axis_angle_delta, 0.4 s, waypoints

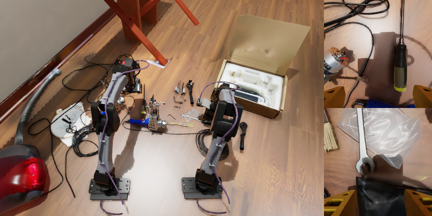R 392 -302 53, 11 33 -94, 93 -37 -3, 45. L 494 137 154, 28 2 -96, 4 -100 -1, 65. Camera -180 -48 981, 56 1 -83, -1 -100 -2

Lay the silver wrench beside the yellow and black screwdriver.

right position: -1.0 3.0 -1.1; rotation: -0.26 -0.15 0.95 4.5; gripper: 4.6
left position: 0.0 0.0 0.0; gripper: 6.5
